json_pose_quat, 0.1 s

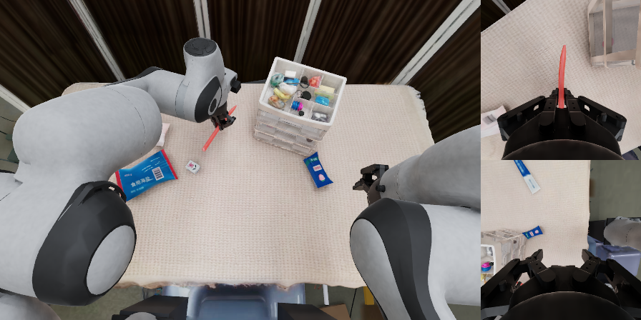R 336 -253 307, 1 1 -100, -100 3 -1, 85. L 636 78 85, -3 -7 -100, -46 -88 7, 12. Camera 228 3 842, 36 0 -93, 5 -100 2
{"right": {"position": [0.336, -0.253, 0.307], "rotation": [0.009, -0.697, 0.717, -0.001], "gripper": 0.085}, "left": {"position": [0.636, 0.078, 0.085], "rotation": [0.036, 0.971, -0.238, -0.005], "gripper": 0.012}}

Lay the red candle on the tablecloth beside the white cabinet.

{"left": {"position": [0.664, 0.067, 0.088], "rotation": [0.038, 0.978, -0.204, -0.007], "gripper": 0.000}}
